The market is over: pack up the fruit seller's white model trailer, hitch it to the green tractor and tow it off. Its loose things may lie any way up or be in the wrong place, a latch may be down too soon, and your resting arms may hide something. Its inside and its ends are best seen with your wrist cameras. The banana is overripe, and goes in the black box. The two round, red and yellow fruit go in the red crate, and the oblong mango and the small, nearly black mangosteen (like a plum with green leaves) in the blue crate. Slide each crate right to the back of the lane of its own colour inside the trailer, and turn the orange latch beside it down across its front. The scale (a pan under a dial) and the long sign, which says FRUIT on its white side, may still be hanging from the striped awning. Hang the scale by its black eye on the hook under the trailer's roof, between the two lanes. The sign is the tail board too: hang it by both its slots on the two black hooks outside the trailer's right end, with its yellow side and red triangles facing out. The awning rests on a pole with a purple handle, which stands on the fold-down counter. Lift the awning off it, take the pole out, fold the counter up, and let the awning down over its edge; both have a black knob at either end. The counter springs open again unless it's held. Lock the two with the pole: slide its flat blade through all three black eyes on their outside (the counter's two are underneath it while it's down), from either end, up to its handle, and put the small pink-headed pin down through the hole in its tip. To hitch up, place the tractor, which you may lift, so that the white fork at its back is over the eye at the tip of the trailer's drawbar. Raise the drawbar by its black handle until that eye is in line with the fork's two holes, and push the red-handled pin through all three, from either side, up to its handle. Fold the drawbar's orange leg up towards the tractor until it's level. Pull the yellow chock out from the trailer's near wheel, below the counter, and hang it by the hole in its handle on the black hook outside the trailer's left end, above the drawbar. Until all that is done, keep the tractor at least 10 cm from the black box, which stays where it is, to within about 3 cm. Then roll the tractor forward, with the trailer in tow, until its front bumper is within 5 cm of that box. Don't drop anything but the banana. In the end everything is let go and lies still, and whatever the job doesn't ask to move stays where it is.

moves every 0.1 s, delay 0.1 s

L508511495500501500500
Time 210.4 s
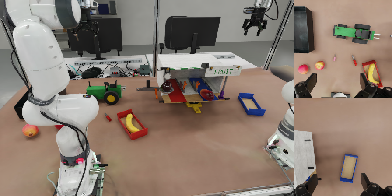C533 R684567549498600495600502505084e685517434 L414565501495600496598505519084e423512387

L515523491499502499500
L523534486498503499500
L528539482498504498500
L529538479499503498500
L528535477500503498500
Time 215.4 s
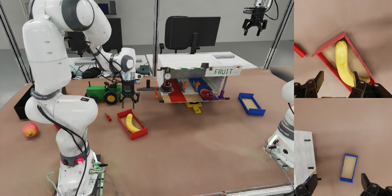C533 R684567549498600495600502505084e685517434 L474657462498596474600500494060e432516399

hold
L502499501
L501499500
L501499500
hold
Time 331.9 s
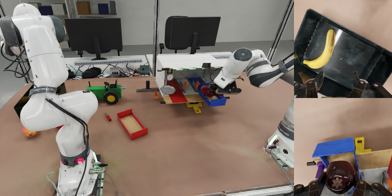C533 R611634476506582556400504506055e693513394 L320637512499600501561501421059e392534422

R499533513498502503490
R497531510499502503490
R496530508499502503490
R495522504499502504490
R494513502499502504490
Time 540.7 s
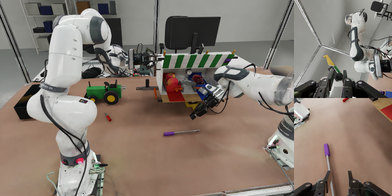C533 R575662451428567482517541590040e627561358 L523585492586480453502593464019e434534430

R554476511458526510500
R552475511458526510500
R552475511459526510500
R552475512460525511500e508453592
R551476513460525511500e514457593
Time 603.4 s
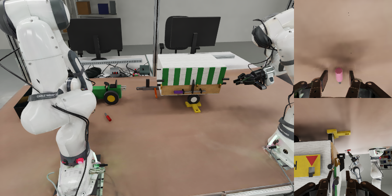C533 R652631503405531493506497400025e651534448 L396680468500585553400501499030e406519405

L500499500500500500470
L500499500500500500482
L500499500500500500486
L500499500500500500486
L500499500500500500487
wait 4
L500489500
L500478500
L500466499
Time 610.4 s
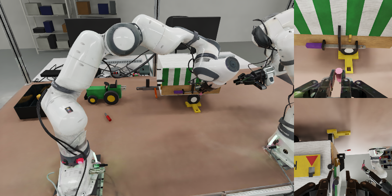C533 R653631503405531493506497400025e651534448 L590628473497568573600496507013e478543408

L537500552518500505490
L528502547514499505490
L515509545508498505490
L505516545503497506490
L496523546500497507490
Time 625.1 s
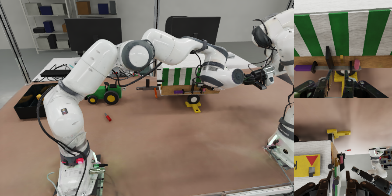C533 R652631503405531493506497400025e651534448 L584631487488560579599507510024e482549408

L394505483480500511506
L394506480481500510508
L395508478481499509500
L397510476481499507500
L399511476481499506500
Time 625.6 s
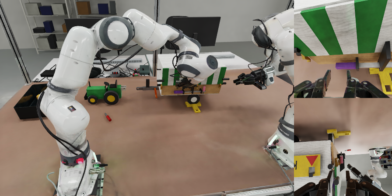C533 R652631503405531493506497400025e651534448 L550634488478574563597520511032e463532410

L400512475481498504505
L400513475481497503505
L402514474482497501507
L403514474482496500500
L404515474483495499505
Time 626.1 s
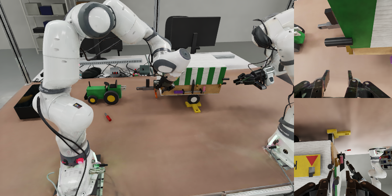C533 R652631503405531493506497400025e651534448 L516641486472586543596525512039e447522405

L405516475484494498500
L406517475484493496505
L408518475485492494500
L409519475486491492505
L410519475487490491500
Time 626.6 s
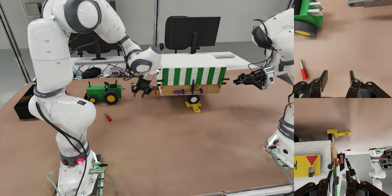C533 R652631503405531493506497400025e651534448 L482649484473594521596523519045e436516399

L412520476488488489505
L414521476489487488500
L419521478492484486500
L423522480493482485500
L436518482496482486500
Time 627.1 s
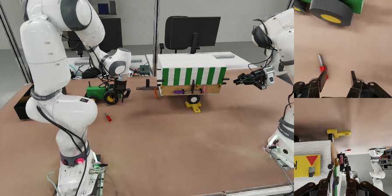C533 R652631503405531493506497400025e651534448 L449659482486599503593512536050e429515397

L447515485498482487500
L464511487499485489505
L476509488500488491505
L489506489500494494505
L497504490500497496500
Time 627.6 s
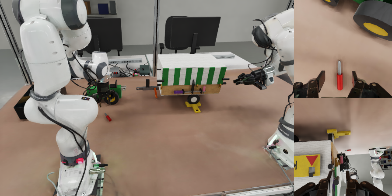C533 R652631503405531493506497400025e651534448 L433663481498600501584502554055e424515398

L502503490
L503503490
L503503490
L503503490
L502503489
L502503489
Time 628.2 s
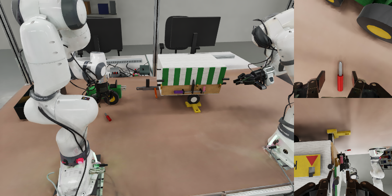C533 R652631503405531493506497400025e651534448 L433663481499600501583501556055e424515398

L502502490
L502501492
L502501493
L502500494
L501499495
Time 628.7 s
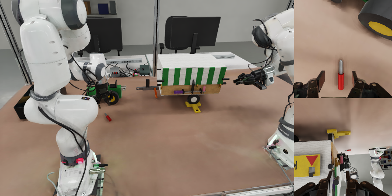C533 R652631503405531493506497400025e651534448 L433664479500600500583500555055e424515398

L501498497
L501498497
L501498497
L501498497
L501498497
L501498497
L501498498
L501497498
L500497499
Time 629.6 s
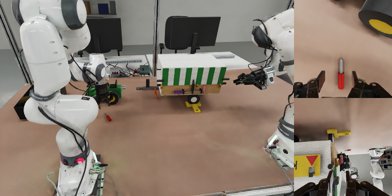C533 R652631503405531493506497400025e651534448 L433665479500600500584500555055e424515398

L499497499
L499497499
L499497499
L499509500
L499521501500499501500
L499532501
L499542501
L499546502
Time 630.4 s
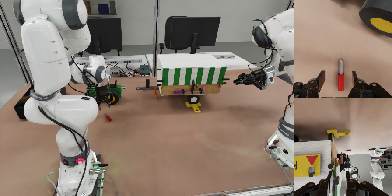C533 R652631503405531493506497400025e651534448 L433669478501600501583499555055e424516402

L499546503
L499534504
L499522506
L499511508
L498505508
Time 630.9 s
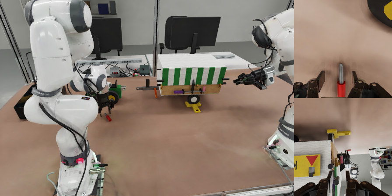C533 R652631503405531493506497400025e651534448 L433680477501600500584499555055e424520411

L498504506
L498504503
L497505502
L497505501
L497505501
L498505501
L498505501
L498505501
L498505501
L498505501
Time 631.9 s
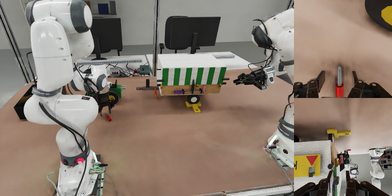C533 R652631503405531493506497400025e651534448 L433679478500600501584499555055e424521412

L498505502
L498504502
L498502501
hold
hold
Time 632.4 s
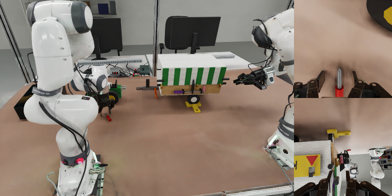C533 R652631503405531493506497400025e651534448 L433681479500600500583500556055e424521413

hold
hold
L500500500500500500460
L500500500500500500460
L500500500500500500460
L500500500500500500461
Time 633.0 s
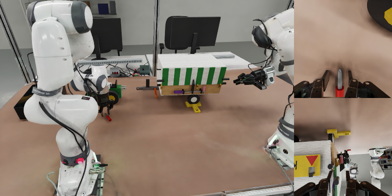C533 R652631503405531493506497400025e651534448 L433681479500600500583500556024e424521414

L500500500500500500476
L500500500500500500488
L501500499500500500490
L501500499500500500490
L501500499500500500490
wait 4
L501489499
L501479499
L501466499
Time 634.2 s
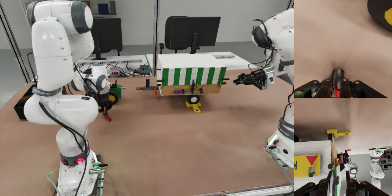C533 R652631503405531493506497400025e651534448 L433680479499600500583500556010e424520412

L501455500
L502453499
L503457498
L503470496
L504482494
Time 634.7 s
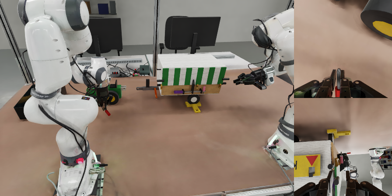C533 R652631503405531493506497400025e650534448 L432668481498600500583502556010e424517404

L504491493
L504495493
L504495493
L504495494
L504495495
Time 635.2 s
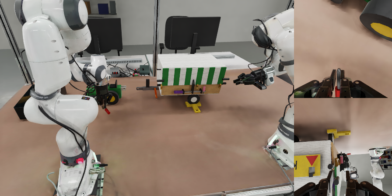C533 R652631503405531493506497400025e650534448 L432667480498600500583502556010e424516401

L504495495
L504495495
L504495495
L504495495
L503494495
L501494496
L499495497
L499496498
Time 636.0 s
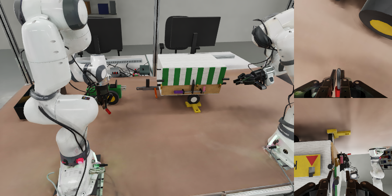C533 R652631503405531493506497400025e650534448 L433666479499600500583500556010e424515400

L499497499
L499498499
L499498499
L499498499
L500498499
L500498499
hold
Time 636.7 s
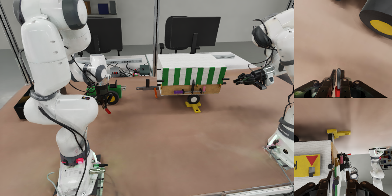C533 R652631503405531493506497400025e650534448 L433666479499600500583500556010e424515399

hold
hold
hold
hold
hold
hold
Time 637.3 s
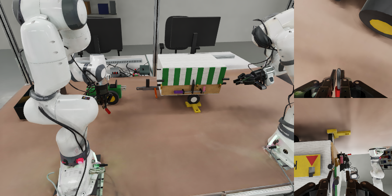C533 R652631503405531493506497400025e650534448 L433666479499600500583500556010e424515399

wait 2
L508494500498496499490
L516487499496492498490
R497493487499500501500 L530474500493485496490
R495485475498499502500 L541463502491479495490
R489477460497498503500 L552452503487475494490
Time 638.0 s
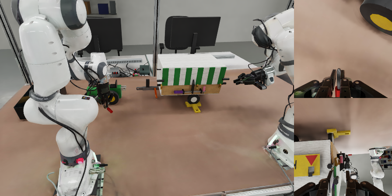C533 R652629501405530494506497400025e649533445 L439661476504600493576501564010e425514395

R484471449495496503500 L560446503485472493490
R473464451495496505500 L563444503483472492490
R464459457494496506500 L564445504481472491490
R453454466493496507505 L563447504480474490490
R445450472492496507505e483491437 L562449505478475490490
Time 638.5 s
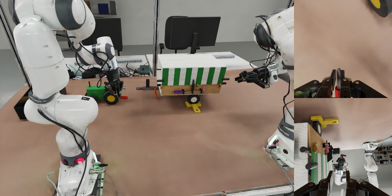C533 R642615486404525488511494401025e642529429 L463638473522594475552510585010e427513390

R438450481492498507507e480498434 L561450505477478490490
R434451486493499506500 L561452506475480489490
R430457487494499505500 L562454508474482489490
R429463487494500503500 L562456510473485489490
R426471486495500501500 L562458511472488489490
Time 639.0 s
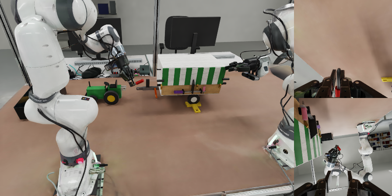C533 R615593481402509482517489402032e638527405 L487615469546578457536528589010e427514393

R424477486496501500500e486520430 L562458512471491489490
R422485487497502498506e496517433 L559461512472494490490
R421490490497503498506 L556463513473497491490
R420492493497504499507 L549470513476499493490
R420495496497504499500 L543476513478501495490
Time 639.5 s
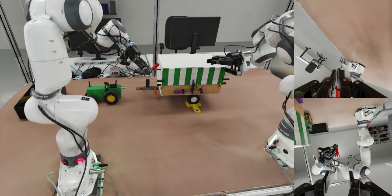C533 R584582474402503480519488403038e636531383 L509595467560552439538548579010e429517404

R417498502498504499500e508502480 L533484514482501497490
R415499507498504498500e506499493 L526490514485501499490
R419497510498504499500 L516499514489500501490
R425495512497504500500 L509506514492499503490
R440494513496504501505 L504510513494498504490
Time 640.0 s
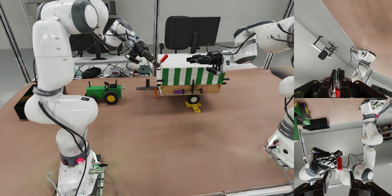C533 R554581473402503483517491402040e638533375 L518587467561539431544555571010e430521412

R452494515496503502505e503488522 L502511512495498504490
R471496516495503502500e504486523 L502510511495498504490
R484497517495503502500 L502510511495498504490
R492497516495503502500 L502511511495498505490
R495498515496503502500 L502511512495498505490
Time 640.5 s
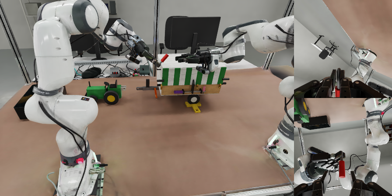C533 R543579473401503484516490402045e638533376 L519587468561539431545555570010e430521413

R495500513496503501500 L502511512496498505490
R495501512497503501500 L502511512496498504490
R494501511497503500500 L501512511496498504490
R494501511497502500500 L501512511495498505490
R494501511497502500500 L501512511495498505490
R494501511497502500500 L501512511495498505490
R495502511497502500500 L501512511496498504490
R495502511497502500500 L501512511496498504490
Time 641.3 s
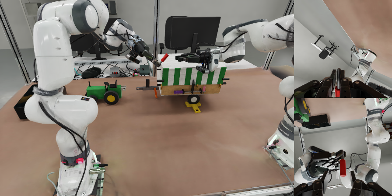C533 R543579474401502484515490402044e638532377 L519587468561539431544556570010e430521413

R495501510497502501500 L501512511496498504490
R496501508497502501500 L501510510497498504490
R496501507497502500500 L501509509497499504490
R496501507 L501509509498499503490
R496501507 L501509509498499503490
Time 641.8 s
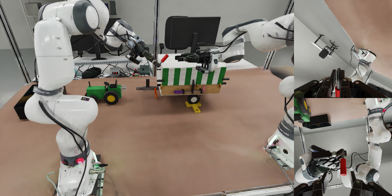C533 R543579475401502485515489402044e638531378 L519587469561538431543557570010e431522415

R496501506 L501509508497499503490
R496501506 L501509508497499503490
R496501506 L501509508497499503490
R496501506 L501509508497499503490
R496501506 L501509508498499503490
R496500505 L500508507498499503490
R497500504 L500507505
R499499503 L499505504
R500500502 L499504503
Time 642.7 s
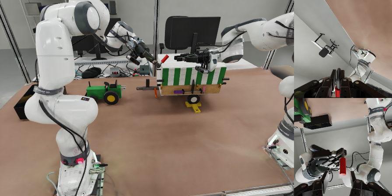C533 R542579476401502486514487402044e639530379 L519589470561537430542559569010e431523416

L499503502
L499504502
L499504502
L498504502
L498504502
L498504502
L498504502
L498504502
